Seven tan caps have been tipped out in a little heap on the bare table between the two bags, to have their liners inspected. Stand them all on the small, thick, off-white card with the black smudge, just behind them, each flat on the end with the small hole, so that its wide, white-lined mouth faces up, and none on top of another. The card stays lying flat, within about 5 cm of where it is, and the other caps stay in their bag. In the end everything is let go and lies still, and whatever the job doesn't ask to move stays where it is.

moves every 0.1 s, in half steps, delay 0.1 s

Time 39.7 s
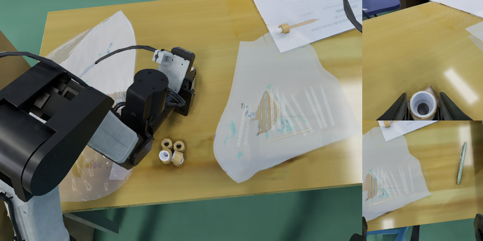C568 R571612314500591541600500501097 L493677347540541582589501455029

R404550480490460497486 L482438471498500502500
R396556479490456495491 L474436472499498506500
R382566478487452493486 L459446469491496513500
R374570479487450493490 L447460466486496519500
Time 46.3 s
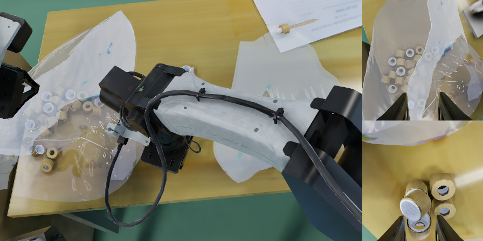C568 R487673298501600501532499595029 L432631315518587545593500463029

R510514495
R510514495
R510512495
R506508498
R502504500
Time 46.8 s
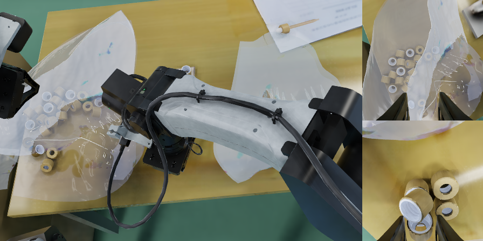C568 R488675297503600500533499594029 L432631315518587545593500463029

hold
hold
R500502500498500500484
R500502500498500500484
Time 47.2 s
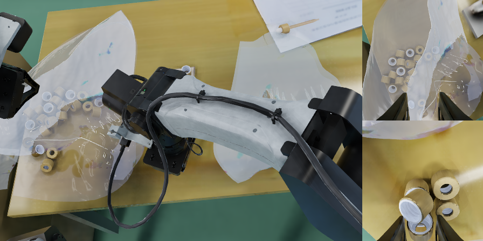C568 R488675297502600500533499594026 L432631315518587545593500463029

R500500500500500500491
R502500500500500500493
R500500500500500500493
R500500500500500500493
hold
R500500500500500500504
hold
R500500500500500500490
R504488500
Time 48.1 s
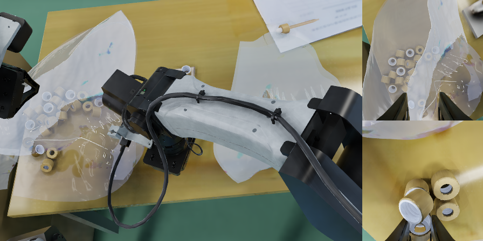C568 R488675297503600500533499594020 L432631315518587545593500463029

R508474497500500500504
R514456495
R518436494
R514430505507504507500
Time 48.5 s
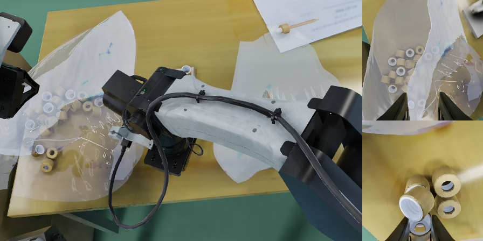C568 R489675296504600499533500594020 L432631315518587545593500463029

R504428522517506515490
R495442539528512524490
R494460551537518529504
R492478567545526534500
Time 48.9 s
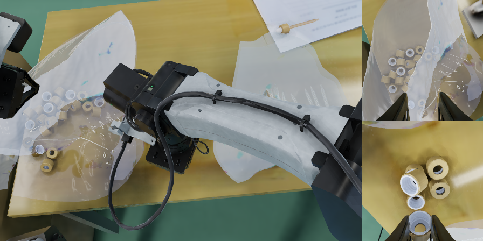C568 R490668297501600503534497594020 L432631315518587545593500463029

R485478582552532542490
R470472599559538551490
R463466610565542559504
R458458618568544567500
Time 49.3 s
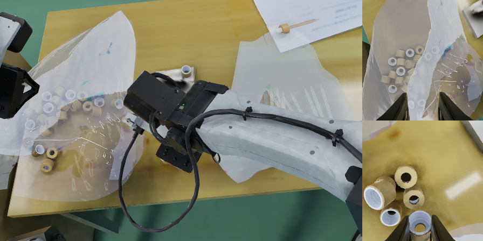C568 R492672304490596525548483586020 L432631315518587545593500463029

R456454622570546572490
R454444626571548576490
R452434626571550580504
R452426622567548581500
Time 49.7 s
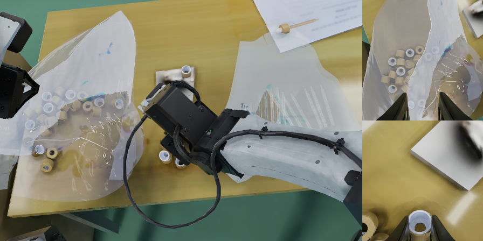C568 R490676315476582552569477569020 L432631315518587545593500463029

R458432618563546579490
R467442607554540572490
R472442597550538568504
R477444584543530559500
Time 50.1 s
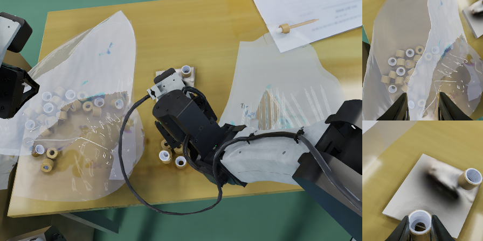C568 R485676328468559574586484549020 L432631315518587545593500463029

R482452572536524549490
R489456557527518536490
R492460545520512526504
R493460535516508519500
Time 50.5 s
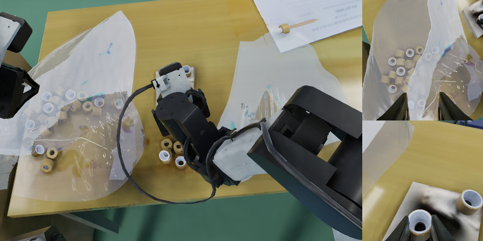C568 R483676335467545583592494540020 L432631315518587545593500463029

R493460531513506517490
R494460529513506515490
R494460527513506515504
R494460525513506513500
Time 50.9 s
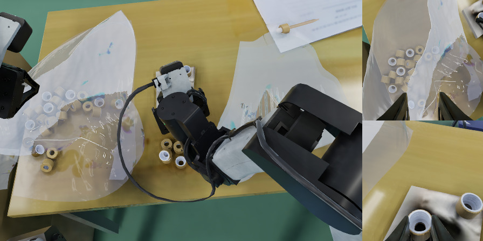C568 R483677336467543584592495539020 L432631315518587545593500463029

R494460525511506513490
R494460525511506513490
R494460525511504513504
R494460525511504513500
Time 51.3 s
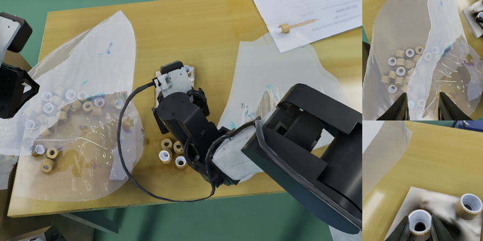C568 R483676337467543584592495538020 L432631315518587545593500463029

R494462525511504513490
R494462523511504511490
R494462523511504511504
R494462523511504513500
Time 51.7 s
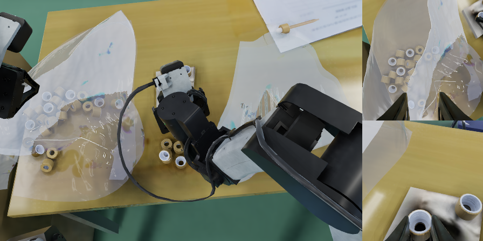C568 R483676337467543584592495538020 L432631315518587545593500463029

R494462523511504513490
R494462523511504511490
R494462523511504511504
R494462523511504511500
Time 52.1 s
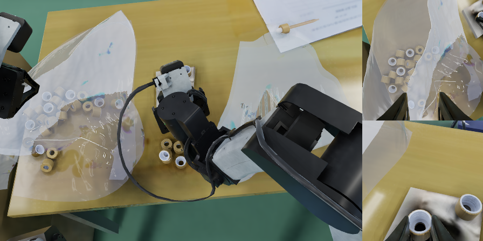C568 R483676337467542584592495538020 L432631315518587545593500463029

R494462523511504511490
R494462523511504511490
R494464521511504511504
R497474514509504507500
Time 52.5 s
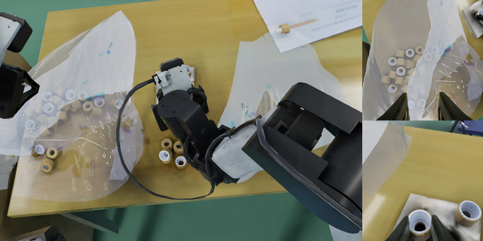C568 R482674338467540585593497538020 L432631315518587545593500463029

R499484508504502506490
R500492504
R500494502502500502504
R500494502
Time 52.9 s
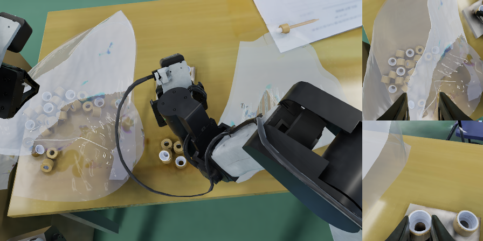C568 R482672339467537587593498537020 L432631315518587545593500463029

R500494502500500502490
R500496502
R500496502500500500504
hold
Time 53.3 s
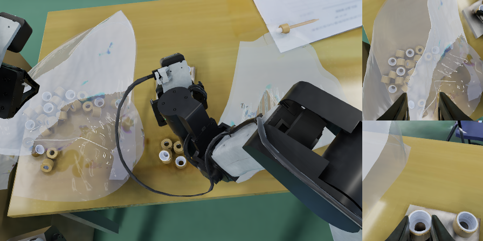C568 R482672339467537587593498536020 L432631315518587545593500463029

R498496500500500500490
R495502508
R491508515500500502504
R491510515
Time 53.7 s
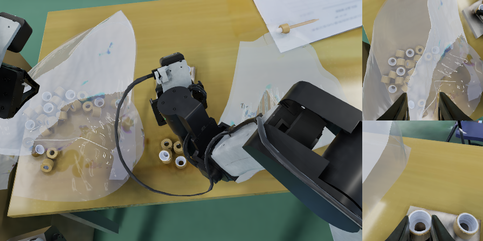C568 R481672340467537587593498536020 L432631315518587545593500463029

R495516510500500500490
R493514507
R493508507500498502504
R493508507
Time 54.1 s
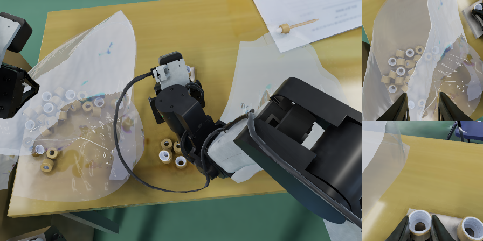C568 R481674342467537587593498536020 L432631315518587545593500463029

R495510506500498502490
R492512505
R494514502500498500504
R494510502
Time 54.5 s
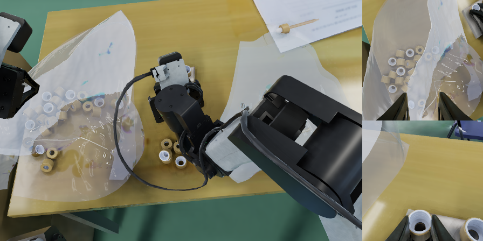C568 R480676343468537587594498535020 L432631315518587545593500463029

R492506505500498500490
R494504504
R496504502500498500504
R498504500
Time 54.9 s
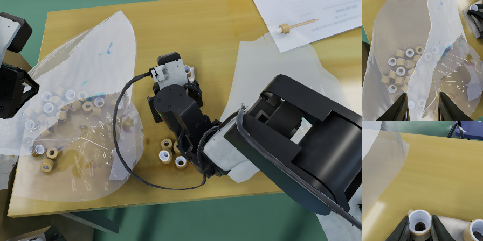C568 R480677343468537587594498535020 L432631315518587545593500463029

R498506500500498500490
R498504500
R498504500500498500504
R498504498
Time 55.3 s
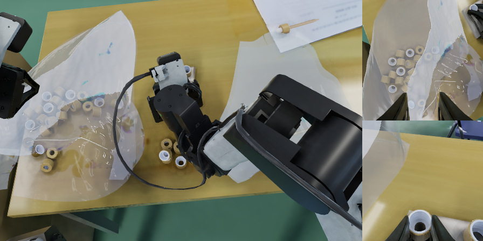C568 R480677343468536587594499535020 L432631315518587545593500463029

R498504498500498500490
R498504500
R498504500500498500504
R498506498
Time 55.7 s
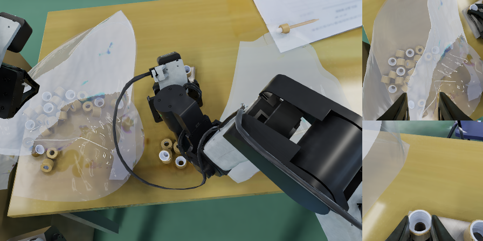C568 R480677343468536587594499535020 L432631315518587545593500463029

R498504498498498500490
R498504498
R498504498498498498504
R498504498
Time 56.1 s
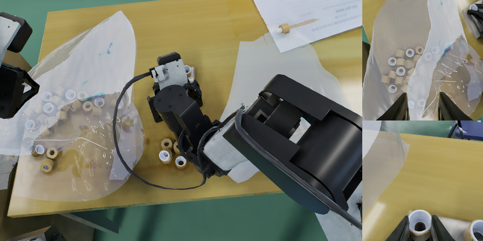C568 R480677343468536587594499535020 L432631315518587545593500463029

R498504498498498498490
R498504498
R498504498498498498504
R498504498
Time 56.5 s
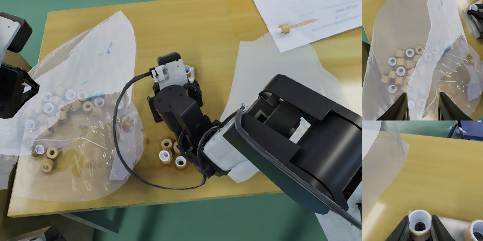C568 R480677343468536587594499535020 L432631315518587545593500463029

R498504498498498498490
R498504498
R500504498500498498504
R500504498
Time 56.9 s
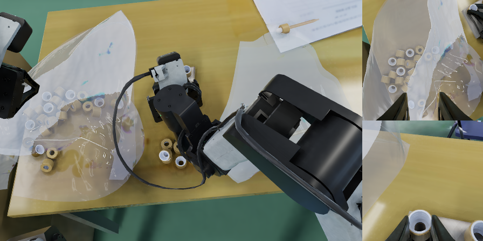C568 R480677343468536587594499535020 L432631315518587545593500463029

R500504498500498500490
R500504498
R500504498500498500514
R500504498500498500509
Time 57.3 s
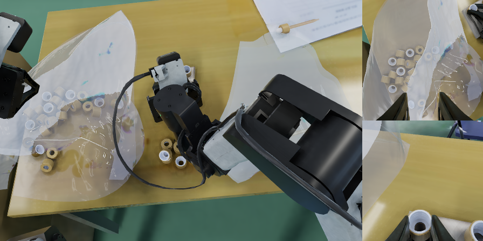C568 R480677343468536587594499535022 L432631315518587545593500463029

R500504498500498500505
R500504498
hold
hold
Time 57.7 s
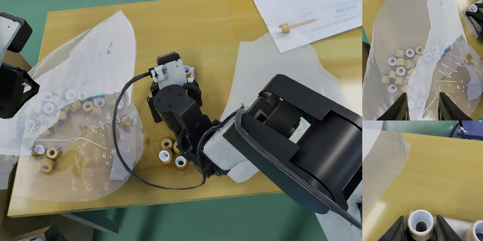C568 R479677343467536587593499536029 L432631315518587545593500463029

hold
hold
hold
R504502500
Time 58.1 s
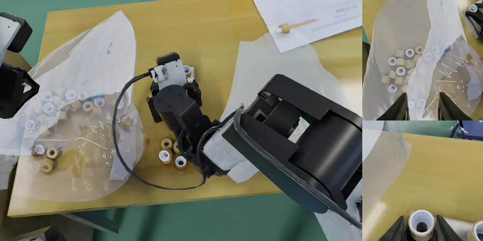C568 R479677343467536587593499536029 L432631315518587545593500463029

R504504498
R505494492
R507484483
R510466475
R511450469
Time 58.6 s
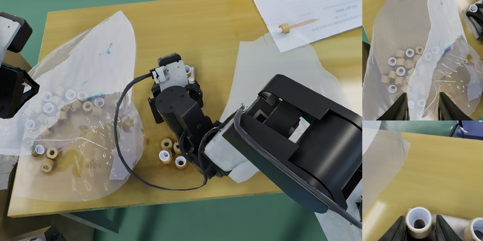C568 R480677343467536587593499536029 L432631315518587545593500463029

R525434466498500494500 L516510495498502500500
R533426463495502490500 L531520487496506500500
R555430459490502481500 L558538475494508501500
R573442456484502473500 L574550470492510503500
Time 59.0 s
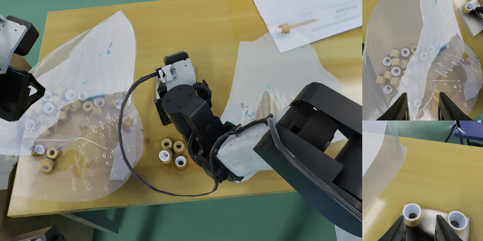C568 R485669339467538587593497536029 L436633314520588543592498461029

R598452450477500464500 L587560465494510504505
R616456444470500458500 L591564466495510506505
R633460437462498457500 L597570466499506508506
R640464428454496456500 L600570469501504508500
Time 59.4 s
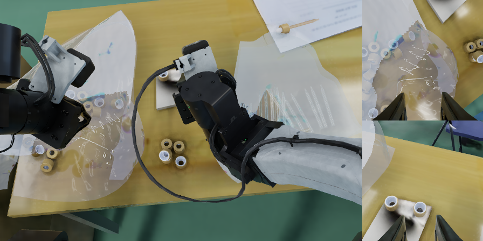C568 R498656333473547584593489536029 L453644305525591534585496448034

R646474417448492458500 L596568476504500506505
R645472413443490463500 L593562484508498503500
R639468410443488473500 L584556493512494501500
R634468404444486481500 L578556499512494501500
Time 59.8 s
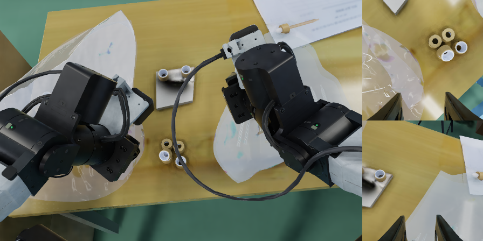C568 R520646326482565574591483537029 L471656296526592528578497438039

R624474401445484489500 L557548509512490499500
R614476398447482494500 L542538517512488499500
R594476404454482502500 L522522524512488497500
R576476407460480507500 L512514525512490499500
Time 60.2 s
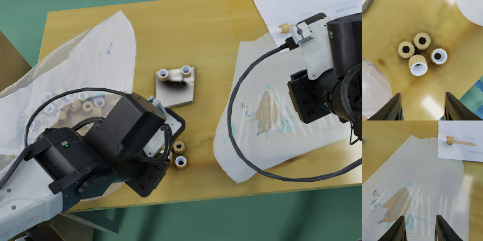C568 R543640319487580559591486539029 L480665294526592529578498437039

R551478417469480511500 L506508522510492499500
R534478429475480512500 L501506516508494501500
R505482443483480511500 L499504512506496501500
R490488457489482509500 L497504508504496504500
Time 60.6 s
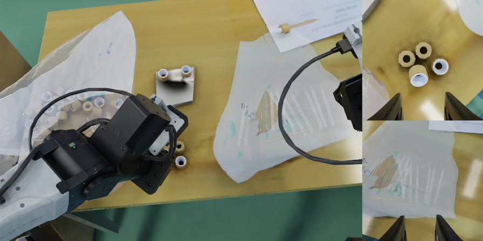C568 R556637311483587547591495541029 L482665296527591532579498439039

R481492467491486507500 L497506506504498504500
R482492475495490506500 L495506506504498504500
R486490479496494504500 L495506506504498504500
R489488483496496504500 L495504506504498504500
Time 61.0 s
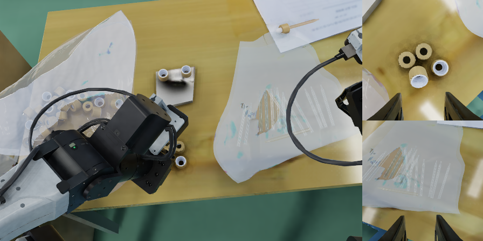C568 R556637309479588544589498546029 L482666296527591532580498439039

R491488483496496504500 L497502508504498504500
R491488483496496504500 L497502508504498504500
R491486483 L497502508504498504500
R491486483 L497502508504498504500
R491486485 L497502508504498504500
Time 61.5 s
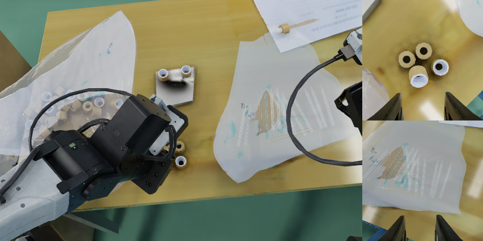C568 R555637308479588543588498547029 L482666296527591532580498439039

R491486485 L497502506
R491486485 L498502504
R491486485
R491486485
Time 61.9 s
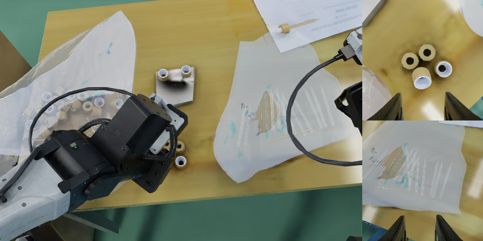C568 R555637308479588543588498547029 L481666296525591534580500440039

R491488487
R493492489
R495496490
R498496494
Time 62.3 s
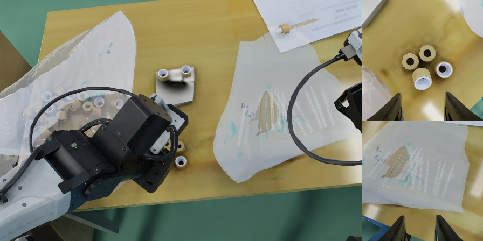C568 R555636307477588541588500548029 L481666297525590534580501440039

R498496496
R498494496
R498494496
R498494496
R498494496
R498494496
R498494498
hold
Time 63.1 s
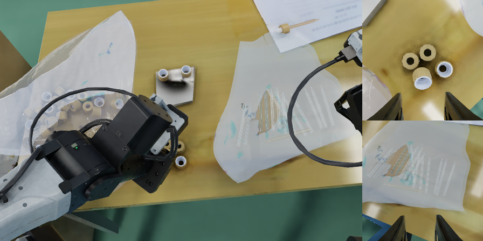C568 R555635307477588541588500548029 L481666297525591534580501440039

hold
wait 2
L500500500504492500500
L502502502506484498500
L502500504512472495500
